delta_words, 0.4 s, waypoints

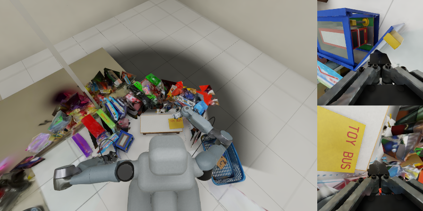R 172 1423 659, -19 91 36, -41 -41 82, 0. L -426 1517 288, 19 87 46, -34 49 -80, 0. Camera 1647, 0 88 47, 100 1 0

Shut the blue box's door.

R tipaway 0 L right 25 up 1 away 19 tipaway 0 open 1
